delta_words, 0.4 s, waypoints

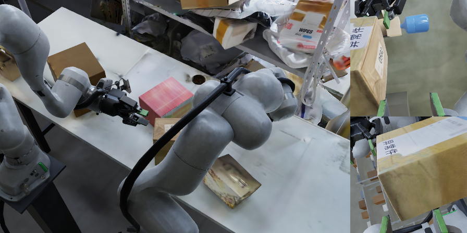R 116 1084 763, -95 13 -28, 18 97 -14, 51. L -101 1021 774, 91 2 -42, 1 -100 -1, 51. Camera 1260, 0 79 61, 100 0 0

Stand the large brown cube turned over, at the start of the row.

R right 4 down 9 tipaway 4 ccw 3 tipleft 6 close 1 L left 4 down 21 near 4 tipnear 1 open 1
